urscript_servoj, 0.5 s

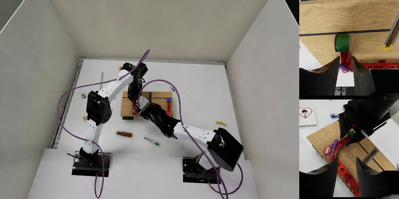R joints 55 87 46 21 11 -12, 284 36 158, 68 65 -33, 73 -63 26, 36. L joints -31 129 121 -82 0 -28, 344 87 108, -2 -1 -100, -4 -100 1, 26. Camera -108 -23 984, 47 2 -88, 5 -100 0
servoj([0.9665, 1.5214, 0.7959, 0.3721, 0.1886, -0.2044]) # right
rq_move(148) # right
servoj([-0.5325, 2.2442, 2.1147, -1.4318, 0.0013, -0.4881]) # left
rq_move(177) # left

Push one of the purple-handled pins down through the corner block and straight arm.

servoj([0.7366, 1.5043, 0.9800, -0.1233, -0.4078, -0.4843]) # right
rq_move(147) # right
servoj([-0.4658, 2.2173, 2.1936, -1.5973, 0.1028, -0.7556]) # left
rq_move(174) # left
